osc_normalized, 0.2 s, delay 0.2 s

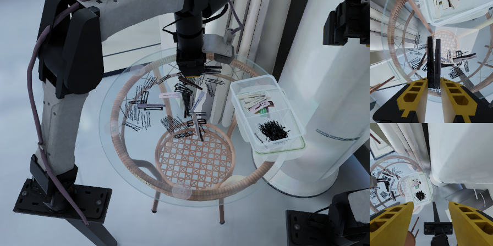R 275 -255 309, 46 -2 -89, 2 -100 3, 60. L 331 44 133, 8 -8 -99, -99 -11 -7, 19. Camera -199 1 695, 54 7 -84, 12 -99 0

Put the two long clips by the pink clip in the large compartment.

[0.000, 0.000, 0.000, 0.000, 0.000, 0.000, -0.28, -0.005, -0.173, -0.001, -0.028, -0.018, 0.039, 0.67]
